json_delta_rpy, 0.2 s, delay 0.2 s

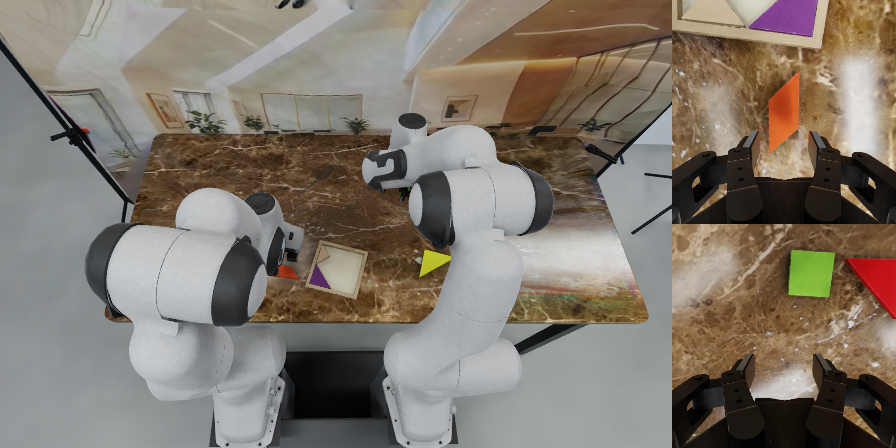R 559 -190 78, 0 1 -100, -49 -87 -1, 52. L 324 165 68, 0 0 -100, -99 15 0, 44. Camera -139 9 1144, 48 -1 -88, -1 -100 1

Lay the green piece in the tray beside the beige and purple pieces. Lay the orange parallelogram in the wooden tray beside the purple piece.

{"right": {"position": {"x": 13.7, "y": -17.2, "z": -4.4}, "rotation": {"roll": 0.0, "pitch": -0.2, "yaw": -0.8}}, "left": {"position": {"x": -0.5, "y": -2.4, "z": -0.8}}}
